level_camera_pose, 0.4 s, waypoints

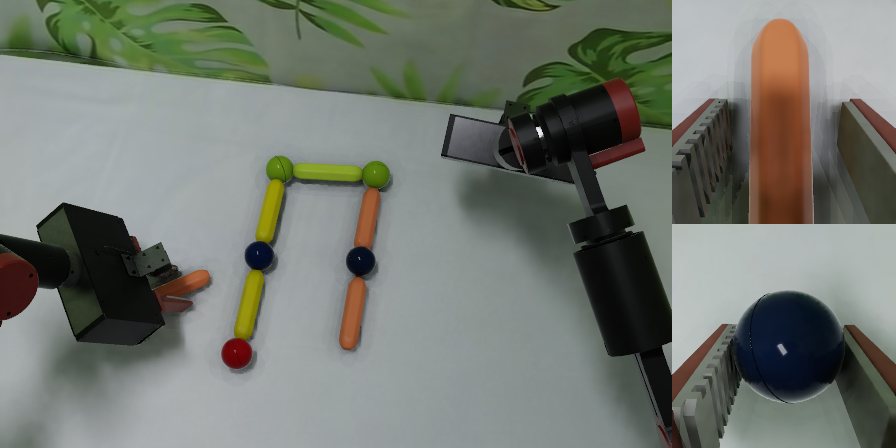R 198 868 525, 12 86 49, 97 0 -24, 34. L -189 913 372, 49 84 22, 43 -1 -90, 40. Camera 932, 0 90 45, 100 0 0
R550717381512586549597500476034 L453728343549584522543499410040

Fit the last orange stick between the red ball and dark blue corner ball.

R549717381512586549597500476000 L452729343548585523543499410000
